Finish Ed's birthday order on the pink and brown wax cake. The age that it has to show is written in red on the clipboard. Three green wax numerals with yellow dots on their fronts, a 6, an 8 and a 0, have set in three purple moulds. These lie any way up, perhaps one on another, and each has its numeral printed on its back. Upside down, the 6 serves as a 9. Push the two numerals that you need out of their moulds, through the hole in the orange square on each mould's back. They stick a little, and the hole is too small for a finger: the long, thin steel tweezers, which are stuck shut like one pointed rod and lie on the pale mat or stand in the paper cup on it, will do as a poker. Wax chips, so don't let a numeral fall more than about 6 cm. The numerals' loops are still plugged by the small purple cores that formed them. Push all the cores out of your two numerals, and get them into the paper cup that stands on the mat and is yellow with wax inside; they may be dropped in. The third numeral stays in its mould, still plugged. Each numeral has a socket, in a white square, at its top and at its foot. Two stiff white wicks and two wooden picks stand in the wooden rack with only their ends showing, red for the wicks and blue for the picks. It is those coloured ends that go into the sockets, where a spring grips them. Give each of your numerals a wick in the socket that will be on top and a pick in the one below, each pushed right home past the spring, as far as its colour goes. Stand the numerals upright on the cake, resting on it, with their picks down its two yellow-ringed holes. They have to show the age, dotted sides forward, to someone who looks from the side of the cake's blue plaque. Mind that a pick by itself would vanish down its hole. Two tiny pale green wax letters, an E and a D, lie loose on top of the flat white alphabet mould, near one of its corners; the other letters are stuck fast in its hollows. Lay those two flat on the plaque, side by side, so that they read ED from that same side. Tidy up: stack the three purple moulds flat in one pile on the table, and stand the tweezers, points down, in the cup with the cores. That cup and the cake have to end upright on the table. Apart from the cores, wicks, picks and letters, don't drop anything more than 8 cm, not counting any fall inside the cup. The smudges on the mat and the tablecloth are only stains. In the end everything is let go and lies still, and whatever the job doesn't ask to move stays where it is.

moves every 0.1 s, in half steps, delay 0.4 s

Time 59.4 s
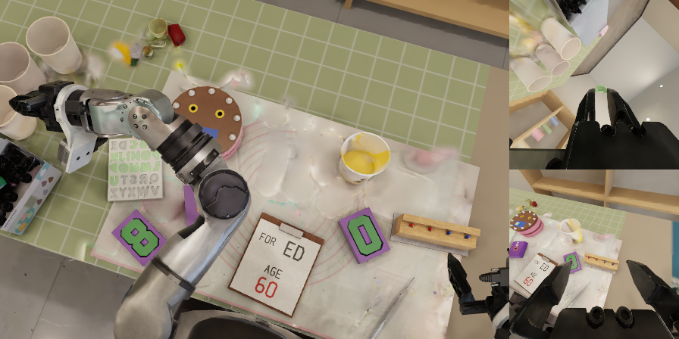C575 R573681269491563577600505507082e563662195 L406663320404518521472423442015e483666285

L557336462508482590490
L571342463508482593490
L591358466509482594490
L605370467509482594490
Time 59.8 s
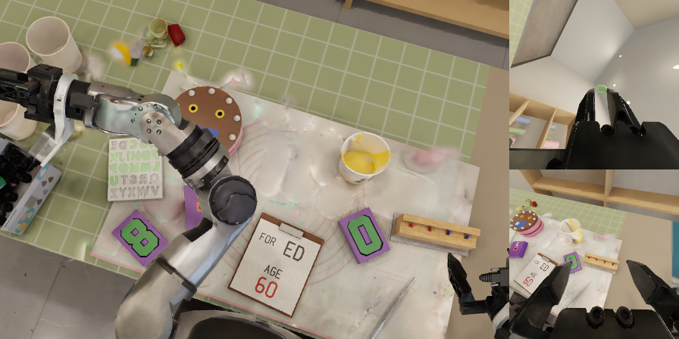C575 R573681269491563577600505507082e563662195 L409638316405474514512423438015e484669285

L625390472506482594490
L636402472506482594490
L648422477506482594490
L654438478505484592490
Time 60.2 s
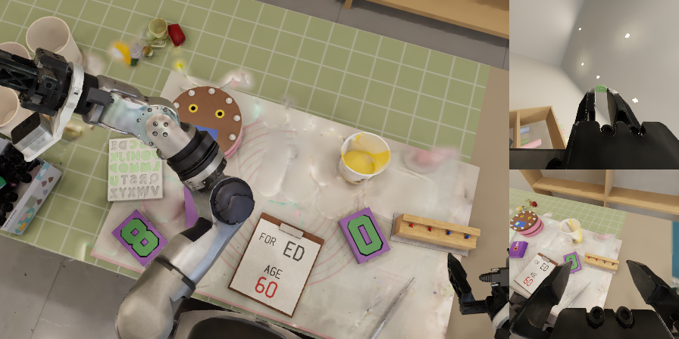C575 R573681269491563577600505507082e563662195 L425612310437423503560449439015e481674286

L605464485503488561490
L551484489503494529490
L512496493501496506490
L501498495
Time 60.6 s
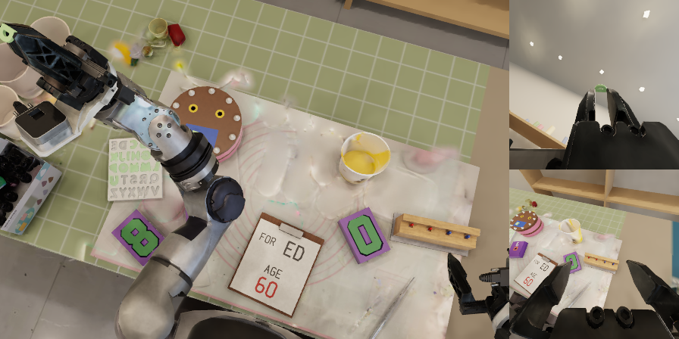C575 R573681269491563577600505507082e563662195 L448599307485401498583489445015e478678287

hold
hold
L498500497
L498500497
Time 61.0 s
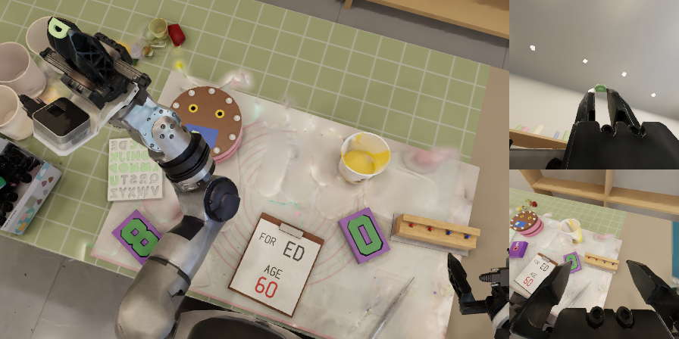C575 R573681269491563577600505507082e563662195 L453598307493400497584496446015e476679288

L498500497
L496500498
L496500498
L496500498
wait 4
L549498497500494532490
L602496496499490563490
L640506502499486586490
L647520507497488590490
L641546516492488590490
L638564522490488591490
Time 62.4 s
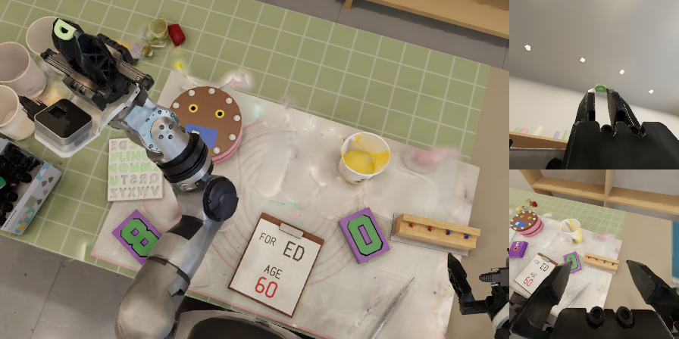C575 R573681269491563577600505507082e563662195 L459597306509400497586509449015e474680288

L626584526489486589490
L618596529488486588490
L601612534484484588490
L586618533484484588490
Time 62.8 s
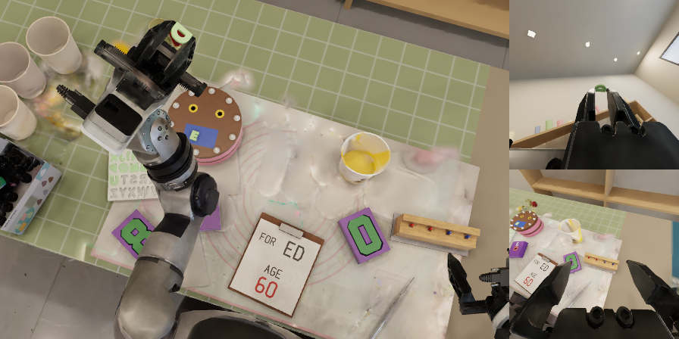C575 R573681269491563577600505507082e563662195 L484604308561420503572553454015e467681289

L564628535480482585490
L551634535477482585490
L527642538474480582490
L509646536475478581490
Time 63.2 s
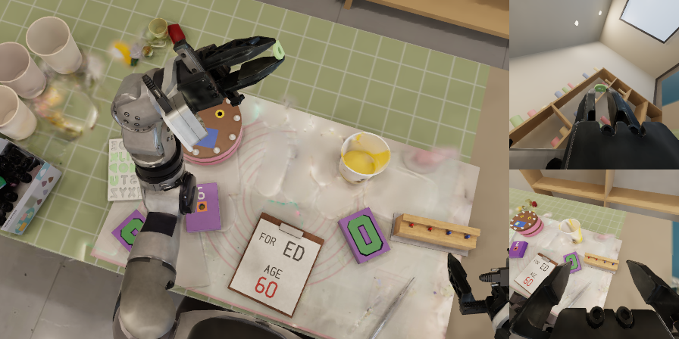C575 R573681269491563577600505507082e563662195 L504622313593465514537581455015e460681290

L488646535473476578490
L476648535471474577490e459476496
L459642529468472576490e459468496
L448638521465470576490
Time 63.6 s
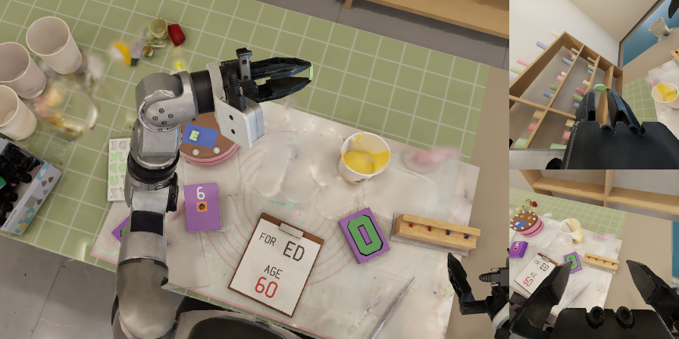C575 R573681269491563577600505507082e563662195 L512648319595520526497584446015e454679290

L440628507463470572490
L426618508468466572490
L408604505468462569490
L401598500468460569490
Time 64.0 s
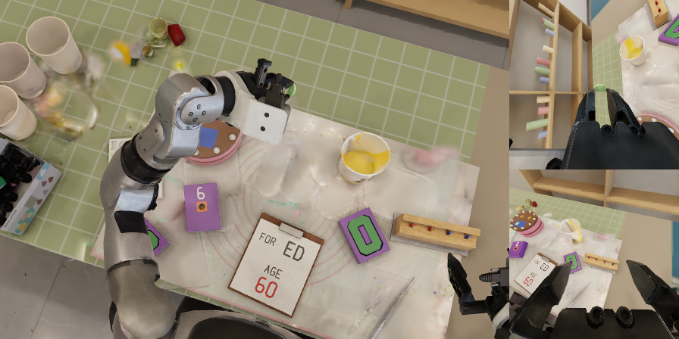C575 R573681269491563577600505507082e563662195 L506676324567568531468563429015e448675290

L398590495467458563490
L404590486465460560490
L417572488473464548490
L434556490478470538490
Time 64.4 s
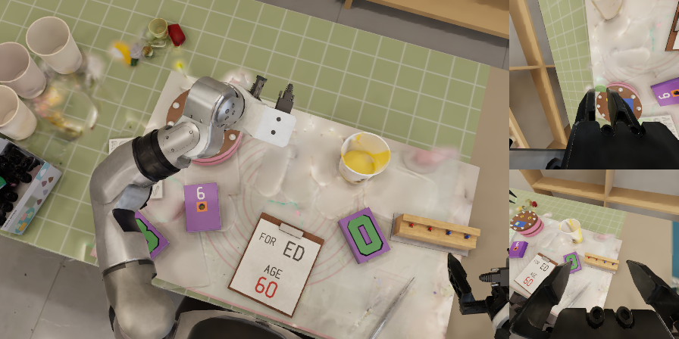C575 R573681269491563577600505507082e563662195 L490696325521594526463532413015e448670290

L462532494485480522490
L483514498492488509490
L499498503497494499490
L511492503500496493490
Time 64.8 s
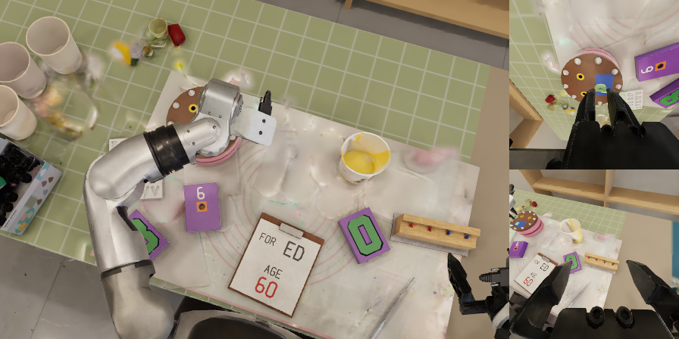C575 R573681269491563577600505507082e563662195 L474712323482598509474504404015e449665290

L516488504501498490490
L519486505503498489490
L519486505503500489490
L519486505503500489490
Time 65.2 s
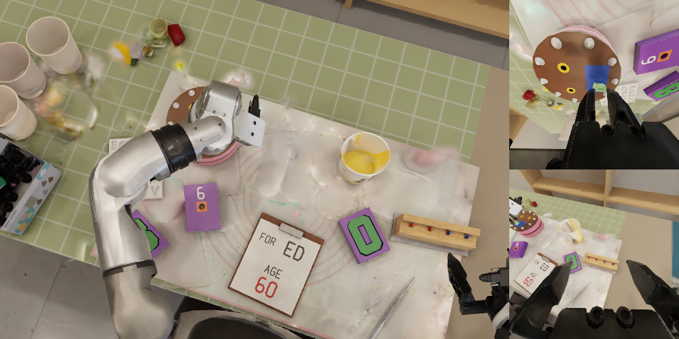C575 R573681269491563577600505507082e563662195 L470715322473596504479498402015e451665291

L518486503503500489490
L519486505503500489490
L519486505503500489490
L519486505501500490490
L519486505501498490490
L516486504503498489490
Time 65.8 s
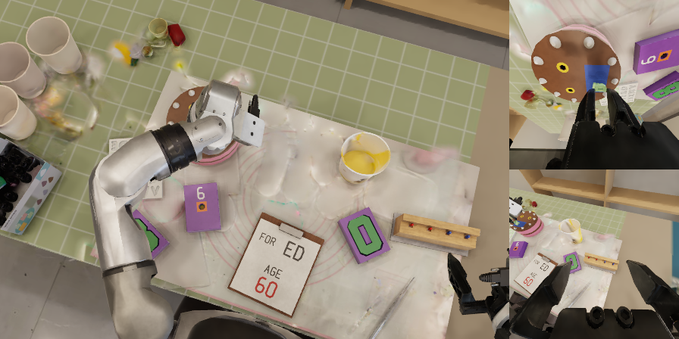C575 R573681269491563577600505507082e563662195 L470715322473596504479498402015e451665291

L516488504504500491490
L518486503504500491490
L519488505501500490490
L518486503501500490490
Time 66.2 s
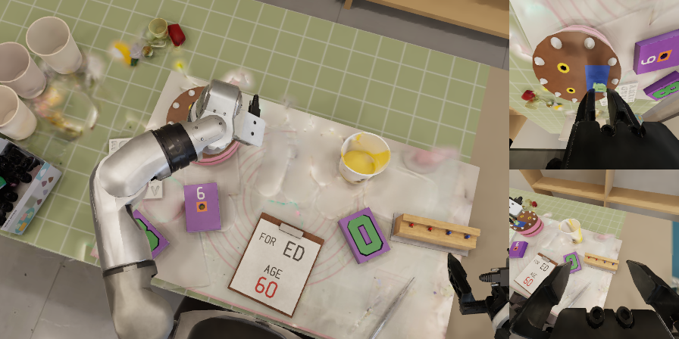C575 R573681269491563577600505507082e563662195 L470715322473596504479498402015e451665291

L519486505503500489490
L516486504503498489490
L516486504503498489490
L516486504503498489490
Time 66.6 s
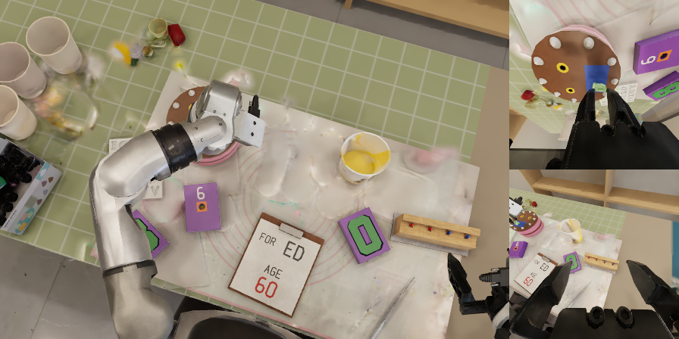C575 R573681269491563577600505507082e563662195 L470715322473596504479498402015e451665291

L519486505503500489490
L519486505503500489490
L519486505503500489490
L519486505503500489490
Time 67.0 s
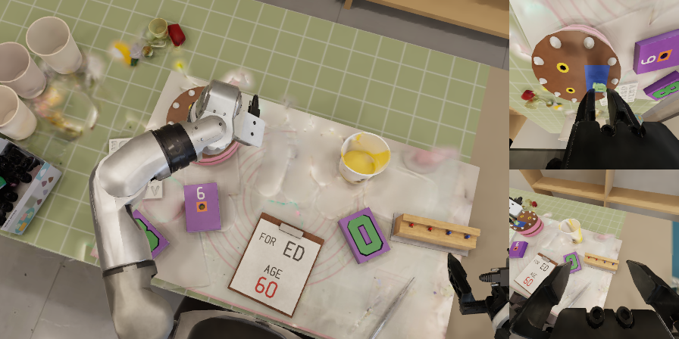C575 R573681269491563577600505507082e563662195 L470715322473596504479498402015e451665291

L518486503503500489490
L519490505503494489490
L515498505502488492490
L514502508500484493490
L510502506500488493490
L509498504500492493490e507488500
L510496501500496493490e504486500
L507496500499496494490
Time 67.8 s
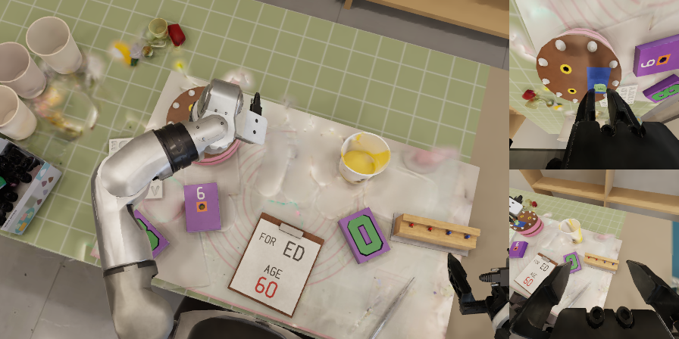C575 R573681269491563577600505507082e563662195 L471715323475597504483499401015e452665291

L507498500
L508494502
L508494502
L508494502
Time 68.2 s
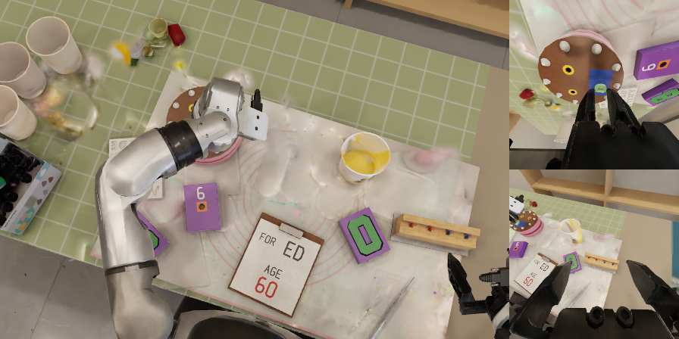C575 R573681269491563577600505507082e563662195 L471716323475597502486499401015e453665291

L508494502
L508494502
L508494502
L508494502
L508494502
L508494502
L505494501
L505496501
L505496501
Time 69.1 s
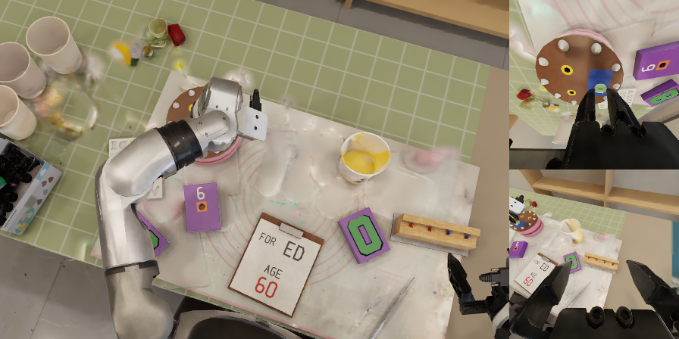C575 R573681269491563577600505507082e563662195 L471715323476597502487499401015e453665291

L505496501
L505496501
L505496501
L503496501
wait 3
L503504501
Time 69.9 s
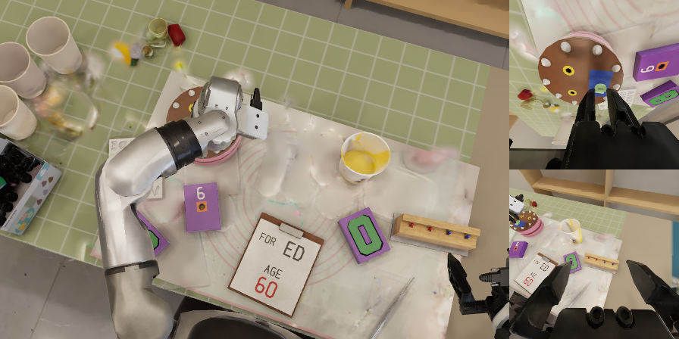C575 R573681269491563577600505507082e563662195 L472715323478597502487499401015e453664291

L503510501
L501514502
L499512498
L499514498e504490500
L499514498e507488500
L498518497
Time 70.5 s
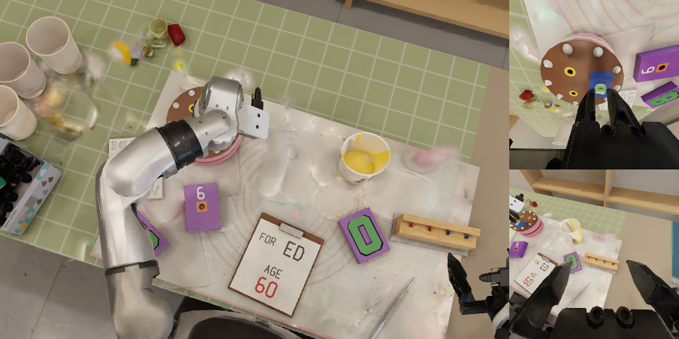C575 R573681269491563577600505507082e563662195 L472716323478598503487500401015e453664291

L496516498
L497508499
L496506498
L496506498
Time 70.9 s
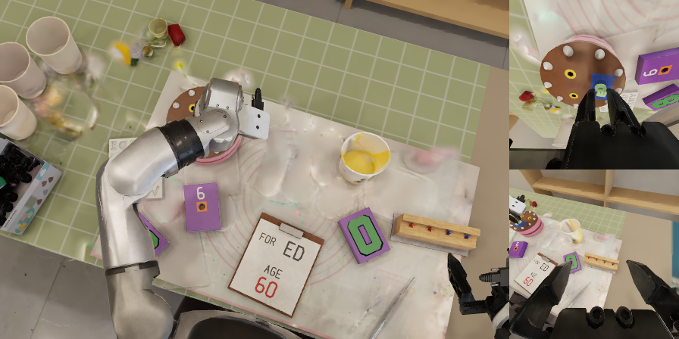C575 R573681269491563577600505507082e563662195 L473717323479598503487500401015e454664291

L496506498
L496506498
L496506498
L496506498
L496506498
L496506498
L496506498
L496506498
L496506498
L496506498
L496504498
L497504499
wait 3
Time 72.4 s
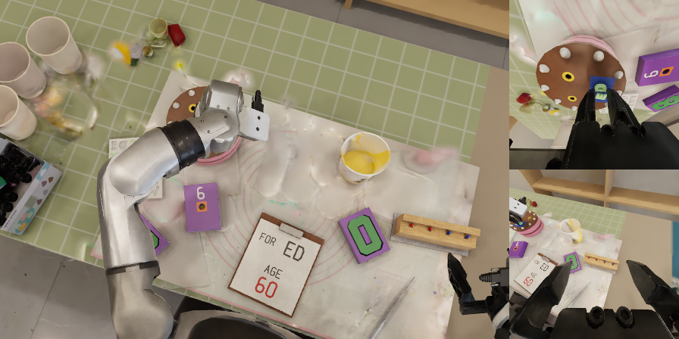C575 R573681269491563577600505507082e563662195 L473718323478598503487500401015e454664291

hold
L500500500501500502514
L500500500501502502510
L500500500500500500508
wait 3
R505498504506502494500 L503464501
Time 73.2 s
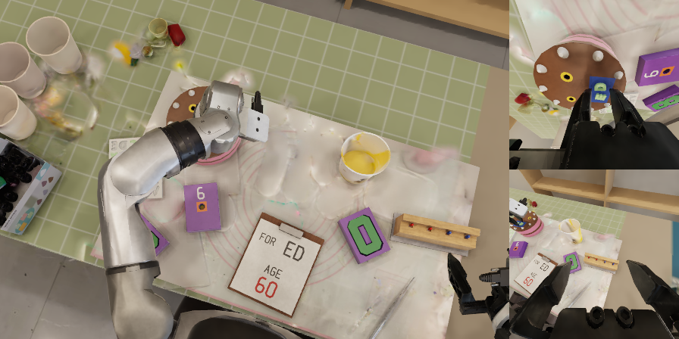C575 R573681269491563577600505507082e563662195 L472719323478597503487500401025e454663291

R507494508510504490500 L506430499
R514488520523508473500 L504442500
R521482527534512459500 L501476497
R517482541543506443500
R510484550546500432500 Le507480496
R489492557542486425500 Le507478496
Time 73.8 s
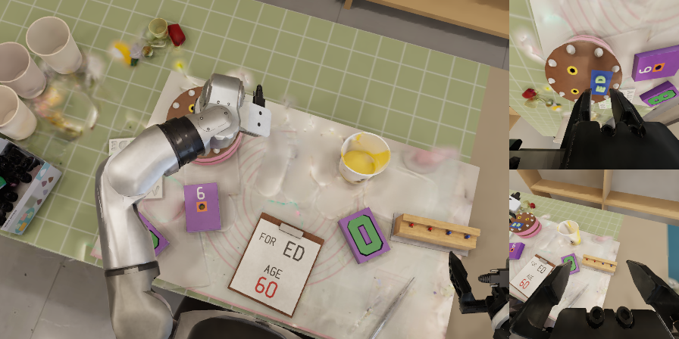C575 R575680270497559581600499504082e563665194 L474710323479598503487500401025e454660291

R471500558537474421500
R450508557528460421500 L496504498
R436516553523452424500
R428522547518446427500
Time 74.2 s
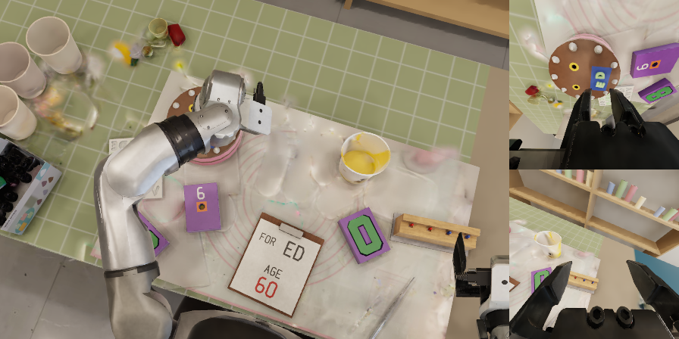C575 R577677279516530594591458497082e561673193 L473710323478598503487500401025e455658290

R421530543514440429500
R416536535509436432500 Le507484496
R417544528505436432500 Le509482495
R417552516501434435500
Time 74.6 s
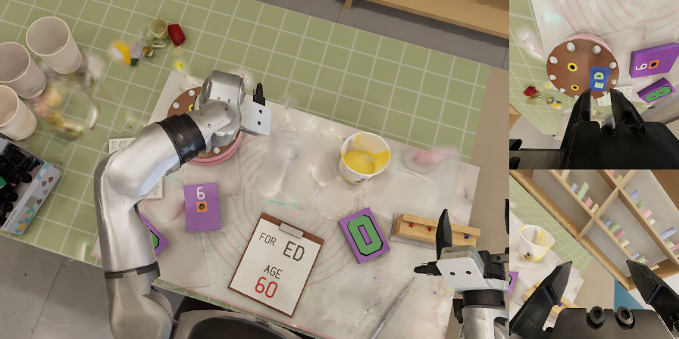C575 R569678287503512599567426507082e563677196 L473710323478598502487499401025e455656290

R418554510501432437500 L496506498
R423560503496432438500
R428564500494434439500
R438572492492434438500
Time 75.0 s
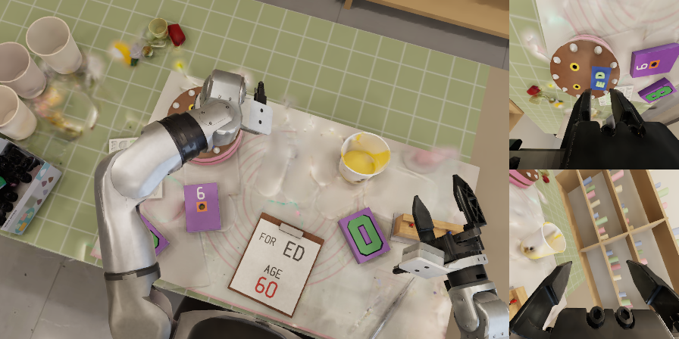C575 R555683293471510595526405518082e566679205 L473710323478598503487500401025e456655289

R444574486489434437500
R452578481486436436500
R457576478485436435500 Le507488496
R468574477484438433500 Le507488496
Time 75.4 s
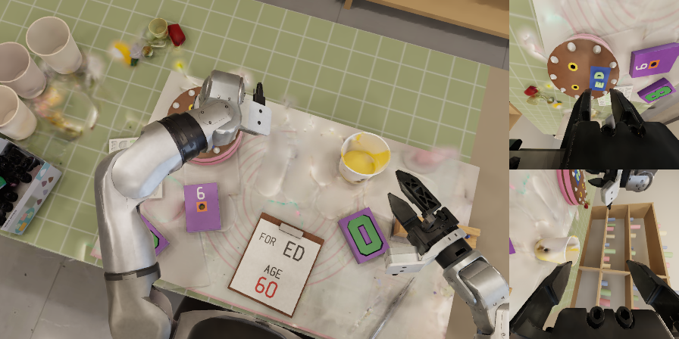C575 R543691294442526578481404518082e569679217 L473710323478598503487500401025e456654289

R479570475483440431500
R490566475482444429500 L496504500
R500562477481446428500
R511558480480448426500
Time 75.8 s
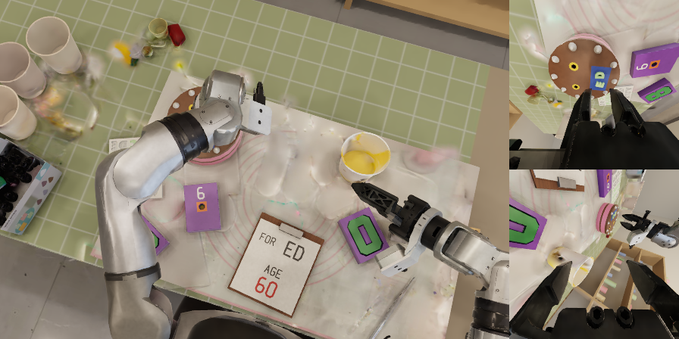C575 R536702292433555550440420508082e568679231 L474709323478598503486500401025e457654289

R518554480479450424500e474454563
R526548480479454424500e472452555
R530546480480458426500
R524540481482466441500
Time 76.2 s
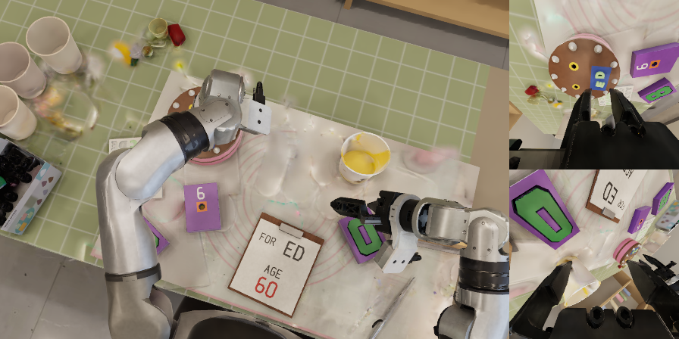C575 R535713289454586521411456487082e564674245 L473710323478598503487500401025e457653289

R522530487485472451500
R517516493492480466500
R510508497496486477500 Le505490497
R504500500498494489500 Le505490497
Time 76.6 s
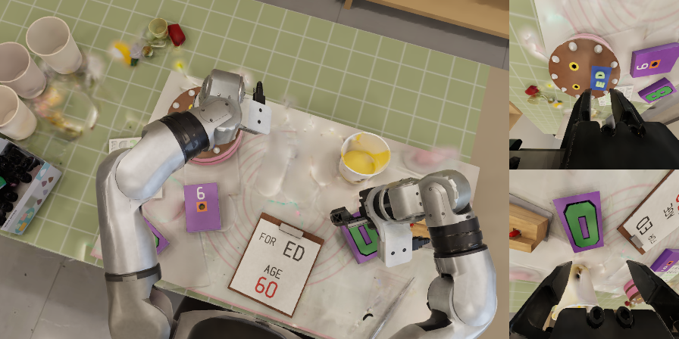C575 R539720286487599504406489468082e560668254 L473710323478598503487500401025e457653289

R498496504e498480504
R497492506e498480501
R501494506
R500496504
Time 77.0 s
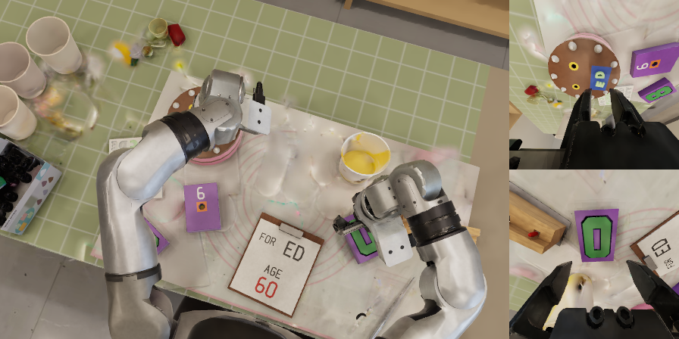C575 R541722285499600500407499462082e558667257 L473710323478598503486500401025e458653289

R500494504
R500494504
R499492505
R499492505
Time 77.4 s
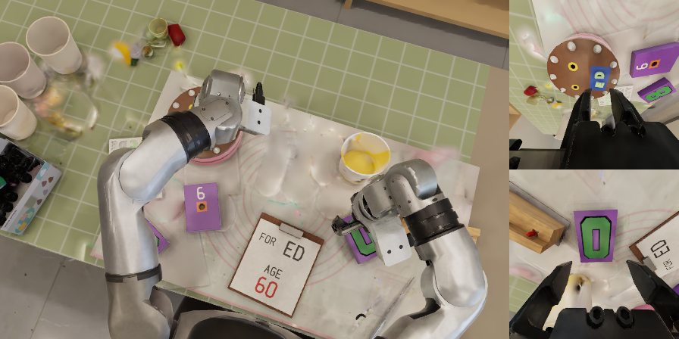C575 R541722285499600499408499462082e557666257 L473710323478598502487499401025e458652289

R499492505
R500492507
R500492507
R500492507
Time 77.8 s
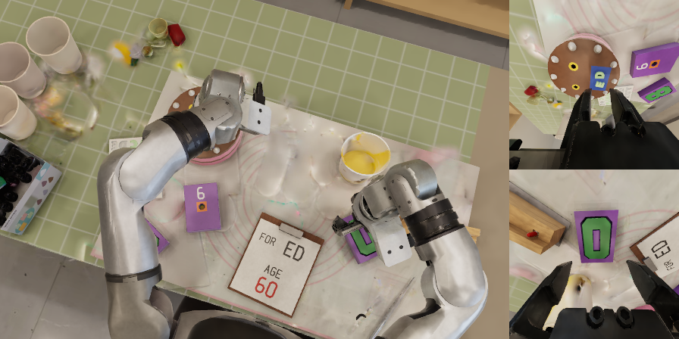C575 R541722285499600499408499462082e557666257 L473710323478598503487500401025e458652289

R499492505
R499492505
R500492507
R500492507
R500492507
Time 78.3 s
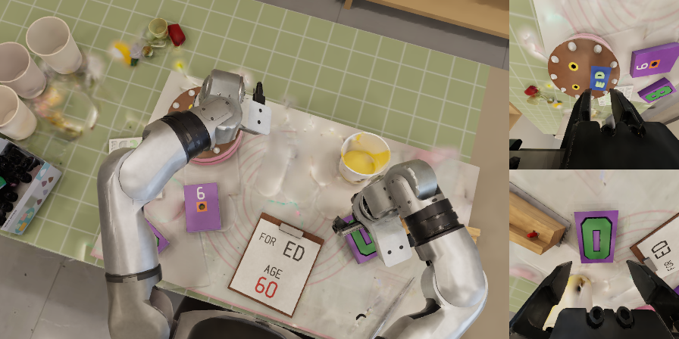C575 R541722285500600499408499462082e557666257 L473710323478598503487500401025e458652289

R497492506
R497492506
R497492506
R497492506
R497492506
R499492505
R499492505
R501512509505498497500
R502534511507500496500
R503540512507500496500
R498530513506498499500
R498518513506496499500e496490505
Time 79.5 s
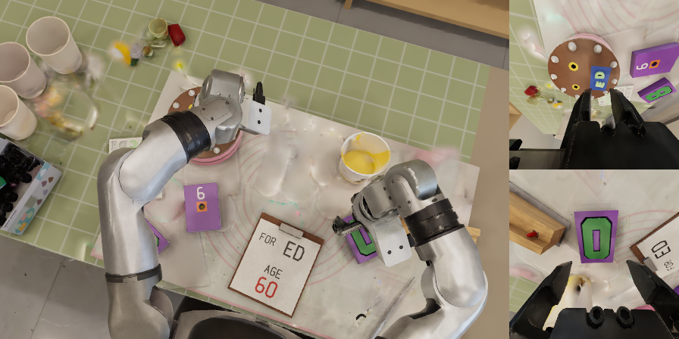C575 R541723285499600499407499462082e557667257 L473710323478598503487500401025e458652289

R497514511505496497500e496484505
R501508506
R499504503
R497496506
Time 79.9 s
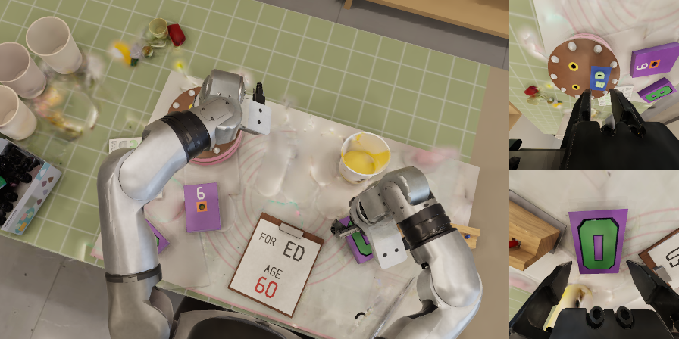C575 R541730285500600500407500463082e557670257 L473710323478598503487500401025e458652289

R499494505
R500492507
R498492508
R500492507
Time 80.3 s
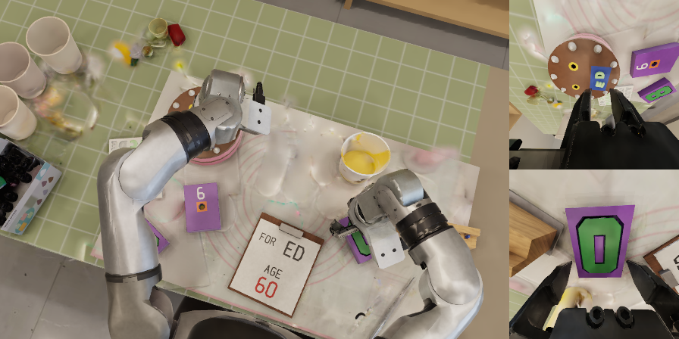C575 R541732285501600501407501463082e557669257 L473710323478598503487500401025e458652289

R500492507
R500492507
R500492507
R500492507
R500492507
R500492507
R500492507
R500492507
R500492507
R500492507
R500492507
R500492507
R500492507
R500492507
R500492507
R499494505
R500496504
R500496504
R500496504502498499460
R499496505502498499460
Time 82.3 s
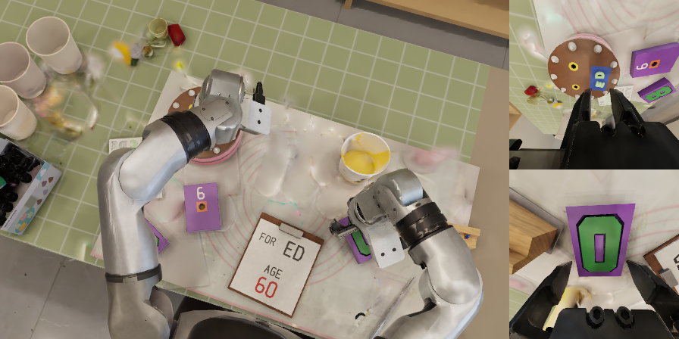C575 R541731286501600502407502462082e557669257 L473710323478598503487500401025e458652289

R499496505502500499460
R500496504502500499460
R499496505502498499460
R499496505502498499460
R500490504
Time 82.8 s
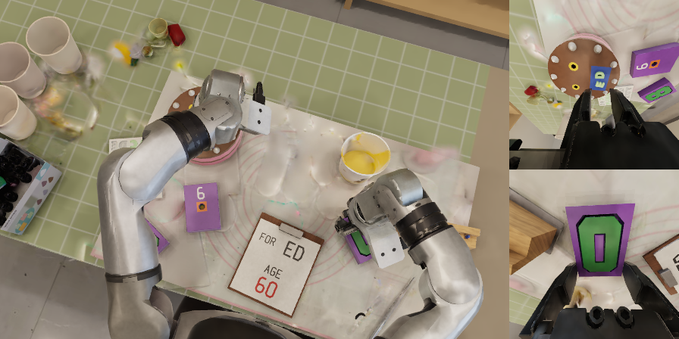C575 R541731286501600501407502462060e557669257 L473710323478598503487500401025e458652289

R499482505
R498464501
R498448497500496500490
R489456469502474499490
R478472446501454497490e518462476
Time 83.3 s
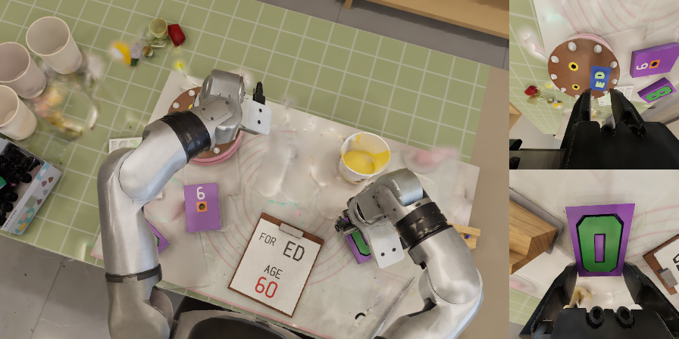C575 R541730286501600502408502462060e557667257 L473710323478598503487500401025e458652289

R471500434500446500490e520478475
R468524433497450502490
R481538455498468501490
R492534482501486502490
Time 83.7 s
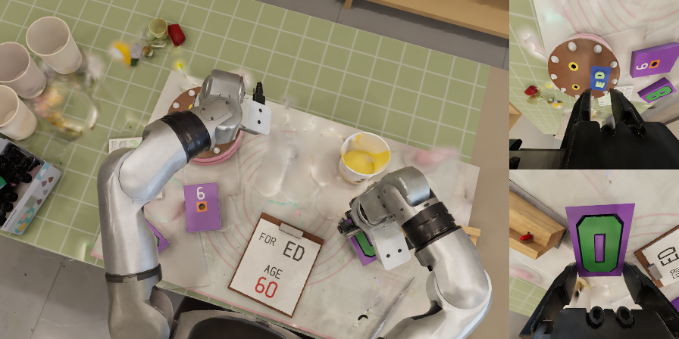C575 R541724282503600502412503452060e559664255 L473710323478598503487500401025e458652289

R498522501
R500514504
R499506503
R501504502e496488505
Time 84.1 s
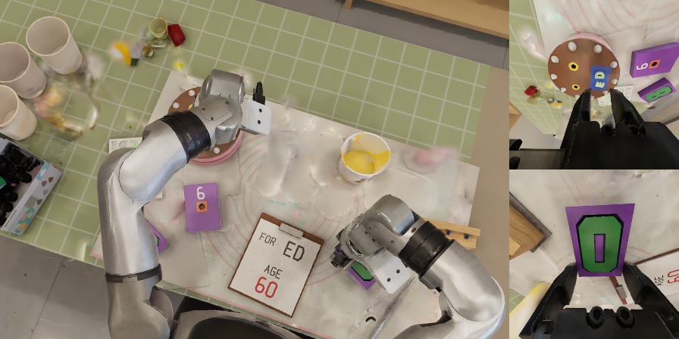C575 R537729273500600501424501435060e561665252 L473710323478598503487500401025e458652289

Re496488505
hold
hold
hold
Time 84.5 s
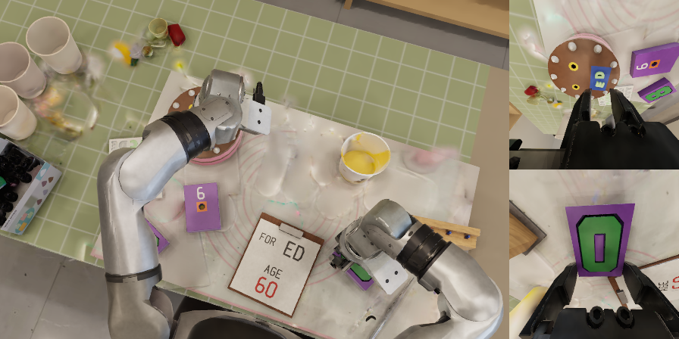C575 R537731273499600501424500435060e562666252 L473710323478598503487500401025e458652289

hold
R501498502501498497521
R499498503502498499521
R498498501502500499518
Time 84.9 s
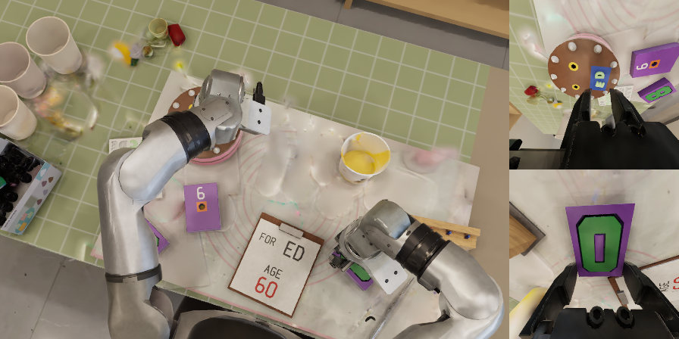C575 R537731273500600501424500435060e561665252 L473710323478598503487500401025e458652289

hold
hold
hold
hold
